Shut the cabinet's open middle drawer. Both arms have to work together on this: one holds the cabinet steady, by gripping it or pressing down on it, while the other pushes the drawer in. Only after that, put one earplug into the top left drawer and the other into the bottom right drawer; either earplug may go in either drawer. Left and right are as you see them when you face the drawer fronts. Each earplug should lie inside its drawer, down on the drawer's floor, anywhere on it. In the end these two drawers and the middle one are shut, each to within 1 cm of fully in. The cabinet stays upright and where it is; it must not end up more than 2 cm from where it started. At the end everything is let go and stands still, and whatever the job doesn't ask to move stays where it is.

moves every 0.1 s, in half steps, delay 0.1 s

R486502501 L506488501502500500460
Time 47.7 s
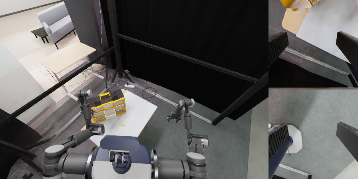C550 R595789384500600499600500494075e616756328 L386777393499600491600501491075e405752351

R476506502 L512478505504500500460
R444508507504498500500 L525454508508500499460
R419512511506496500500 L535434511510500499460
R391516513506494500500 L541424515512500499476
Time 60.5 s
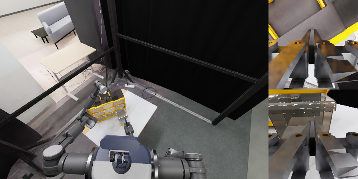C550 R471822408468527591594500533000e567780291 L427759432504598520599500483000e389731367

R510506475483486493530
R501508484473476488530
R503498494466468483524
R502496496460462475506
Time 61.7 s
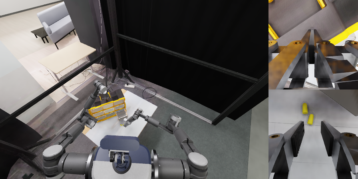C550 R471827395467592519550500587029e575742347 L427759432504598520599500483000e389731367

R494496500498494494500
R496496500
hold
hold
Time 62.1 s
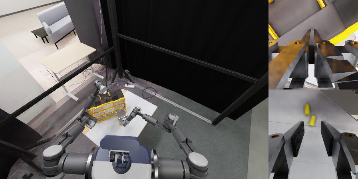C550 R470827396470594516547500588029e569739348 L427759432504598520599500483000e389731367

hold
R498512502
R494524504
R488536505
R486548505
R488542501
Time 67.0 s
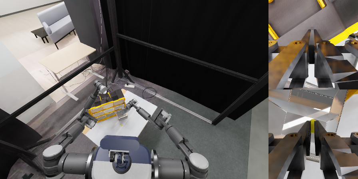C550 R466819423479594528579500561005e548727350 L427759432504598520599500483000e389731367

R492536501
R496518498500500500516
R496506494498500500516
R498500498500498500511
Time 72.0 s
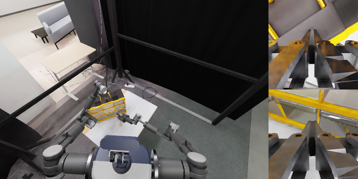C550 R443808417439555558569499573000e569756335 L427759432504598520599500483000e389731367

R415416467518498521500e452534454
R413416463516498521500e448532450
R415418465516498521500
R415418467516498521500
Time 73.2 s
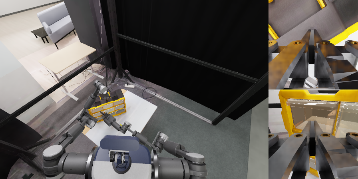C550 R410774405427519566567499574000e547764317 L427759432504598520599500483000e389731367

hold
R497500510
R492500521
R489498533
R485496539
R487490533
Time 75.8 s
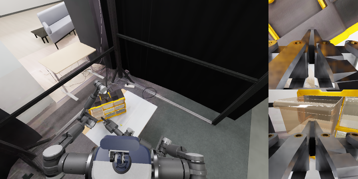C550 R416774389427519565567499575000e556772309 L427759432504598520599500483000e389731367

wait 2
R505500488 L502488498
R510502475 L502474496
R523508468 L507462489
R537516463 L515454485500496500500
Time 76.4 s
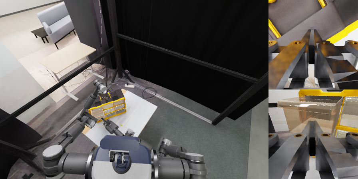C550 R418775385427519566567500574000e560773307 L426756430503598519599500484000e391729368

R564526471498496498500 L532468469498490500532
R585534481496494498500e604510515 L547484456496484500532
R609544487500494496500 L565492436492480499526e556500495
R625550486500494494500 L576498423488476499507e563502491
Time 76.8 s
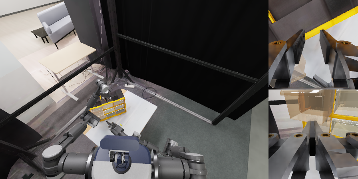C550 R432780380425521563565501576000e574776306 L433751423501599517600500495028e398727368

R633554483497494492500 L570514430490474501500
R633552485497492492500 L569530434492472499500
R617546488500494494500 L556560445494472497500
R602540492500496494500 L543582458494472499500e504552474
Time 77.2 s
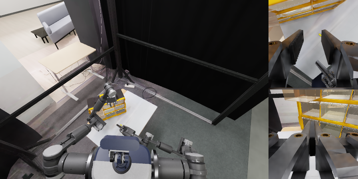C550 R458789376422524558560501580000e602773307 L446755409498599510598500518031e410732364

R570530492 L528606470494470499500e480558474
R544518498 L511618483496470500500
R520508498 L508624481496470500500
R506504500 L510624479496470500500
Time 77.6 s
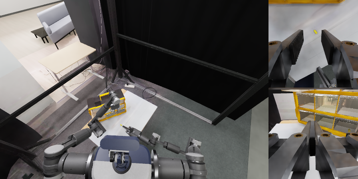C550 R470794374422526557559500581000e616769305 L453780403497600507590499543031e409745356

L510626479496470500500e473552464
L512626481496470498500e469546468
L505622484496470500500
L508622481496470500500
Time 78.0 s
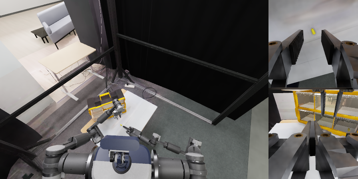C550 R470794374422526557559500581000e616769305 L456806401497600505577499564031e406756348

L508606481496474500500
L506588481496478500500e485520483
L505558490498486500500e478506500
L496536496500494502500
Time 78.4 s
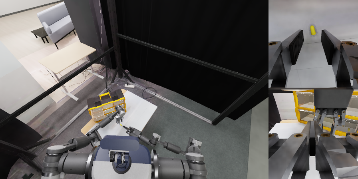C550 R470794374422526557559500581000e616769305 L458823398497600503566500575031e405762343

L498516498
L500504498
hold
hold
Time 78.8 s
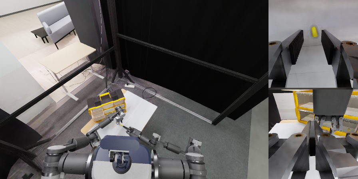C550 R470794374422526557559500581000e616769305 L458827398497600502565500576031e404762342

L502512502500496500500
L504522502500492500500
L506536500498490500500
L506546501498490500500e489496507
L502538500e481494512
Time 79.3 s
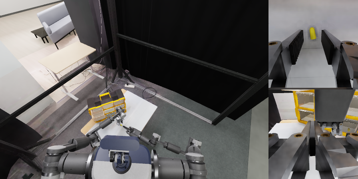C550 R470794374422526557559500581000e616769305 L459833398497600502560501580031e404763342

L492528503
L496518500
L498512500
L500504500500500500478e487496509
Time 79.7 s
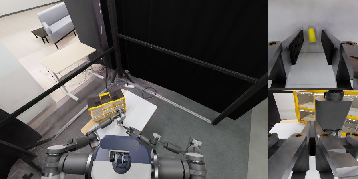C550 R470794374422526557559500581000e616769305 L459838398497600502559501581031e402762343

L500498498500500500478e485494511
L496498502502500500486
hold
hold
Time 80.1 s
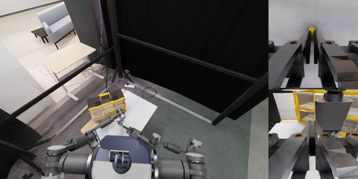C550 R470794374422526557559500581000e616769305 L459838398497600502558500581004e401761344

hold
L498500500
hold
L500486500e495492510
L500474498e493490513
L489454493
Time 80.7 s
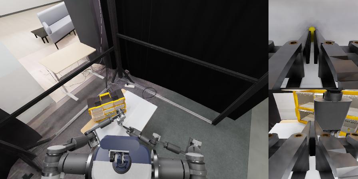C550 R470794374422526557559500581000e616769305 L459837398497600502558500581005e400761345

L483438483
L487452487
L491470491
L496486496
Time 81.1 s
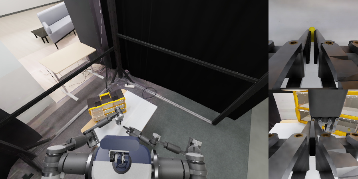C550 R470794374422526557559500581000e616769305 L456827395497600502559500581005e397761345

hold
hold
hold
L496490494500504500500
L489480489
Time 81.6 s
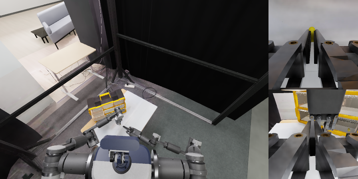C550 R470794374422526557559500581000e616769305 L456825394497600502559500581005e395761346

L478456480500510500500
L470436472500516500500
L462416477500518498500
L456400482500520498500
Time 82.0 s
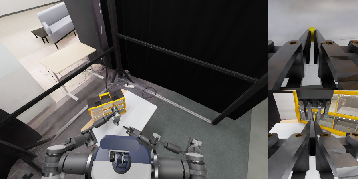C550 R470794374422526557559500581000e616769305 L450815389497600501566501575005e392760346

L456390500502520498500e494476523
L459388511502518500500e502468530
L470386525502516498500
L471384537502516498500
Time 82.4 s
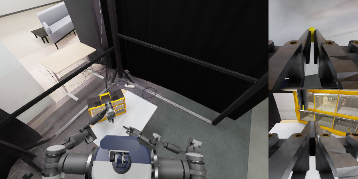C550 R470794374422526557559500581000e616769305 L441792388497600501577502564005e390755352

L467384541502516498500
L467384543502516498500
L455398538502516500500
L443410533502516500500
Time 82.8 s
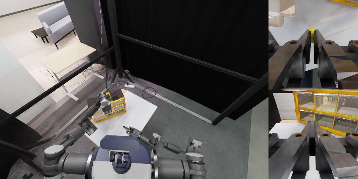C550 R470794374422526557559500581000e616769305 L433769395499600501585501553005e388741362

L423438518502514500500
L412460509502514500500
L409488497500514500500
L411504491500510500500
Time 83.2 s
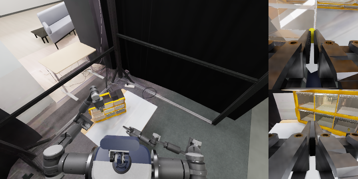C550 R470794374422526557559500581000e616769305 L415757398499600502591500540005e379735365

L435510491500506500500
L461510493
L486506495
L508504495e528514496
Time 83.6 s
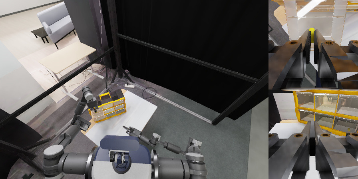C550 R470794374422526557559500581000e616769305 L404758397497600501593502538005e375738363

L516502495e488496501
L504500498e470488504
Le470488504
Le472490504
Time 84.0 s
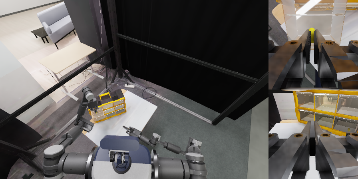C550 R470794374422526557559500581000e616769305 L405759396499600501593501538005e381741362

Le472490504
Le472488504
Le470488504
Le470488504
L502510498
L504522498
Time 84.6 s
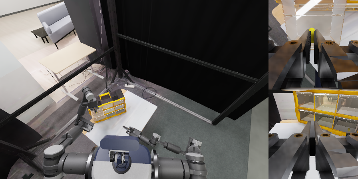C550 R470794374422526557559500581000e616769305 L404759397498600502593501538005e383743360

L517542493e518532478
L511554493e504538474
L505558494e492538473
L506558496e474532474
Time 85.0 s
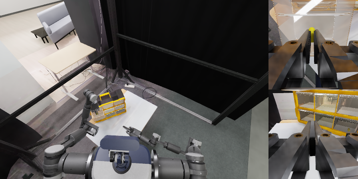C550 R470794374422526557559500581000e616769305 L406767396498600502593501538005e391750355

L500556496e460528477
L496556496e458526477
L498544496e460518483
L496532496e467512489
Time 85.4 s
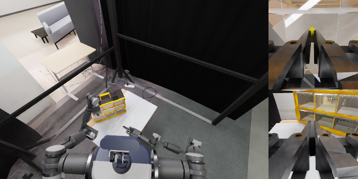C550 R470794374422526557559500581000e616769305 L407778396499600501593500538005e389756350

L498516498498500500518e474502498
L496506498498500502518e480498502
L496500500500500502512
hold
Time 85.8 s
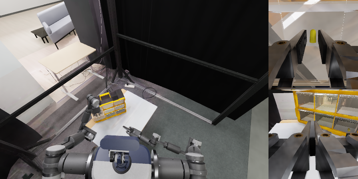C550 R470794374422526557559500581000e616769305 L406782395499600500593501537020e385758349

hold
hold
L500488500
L498476500
L500446502
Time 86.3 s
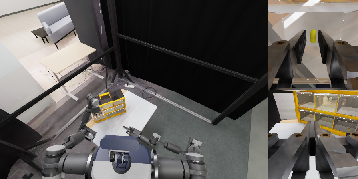C550 R470794374422526557559500581000e616769305 L406780395498600500593501538021e386756350

L502422502
L506406505
L506400505
L509414513504502498500e512436543
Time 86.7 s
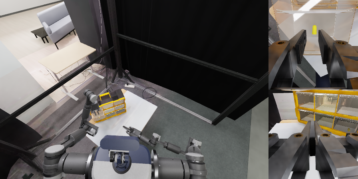C550 R470794374422526557559500581000e616769305 L406764395498600500593502538021e390747357

L512428521504506500500e501440538
L513454539506512503480
L525474554508516503480
L530488568508520503490
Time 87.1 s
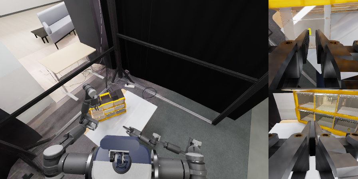C550 R470794374422526557559500581000e616769305 L409751401498600504595501531005e391736364

L535496581510524503500
R486496503 L535500583512524503500
R474492504 L535500583512526503500e479462518
R440478505 L528502570510522503500e485466515
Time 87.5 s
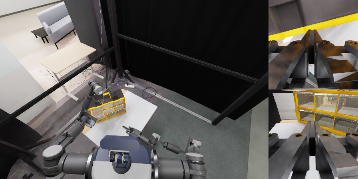C550 R469794374422526557559500581000e614769306 L418751419499599512599500513000e388729368

R415470511 L521502558508516503500
R389458513500500500500 L513514537504510502500
R375452516500502500500 L505526518502506500500
R367446513500502502500e359508520 L502530506
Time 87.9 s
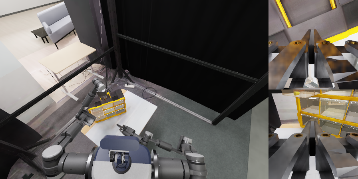C550 R451789377423528558560500580000e597772312 L423753430500598518600500501000e386725370

R367448513 L500532500
R385454512498502502500 L500524500
R403458510 L498516498
R428472524 L498508498
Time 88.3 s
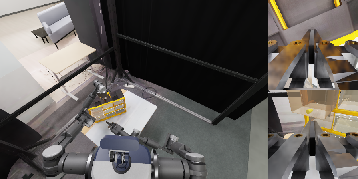C550 R426781380424528559561500579000e571771316 L422758430500598518600500501000e385728369

R449482542 L500506500
R465492559
R470496569
R472496573
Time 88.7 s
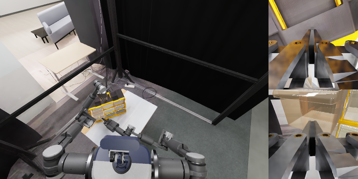C550 R416778390424528559561501579000e560765322 L422759430500598518600500501000e385729368

R472496573
R472496573
R472496571
R477496558
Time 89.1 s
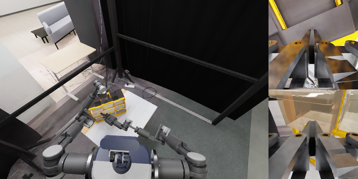C550 R410778405424528559561501579000e554756330 L422759430500598518600500501000e385729368

R484496544
R488496529
R492496519
R497498508
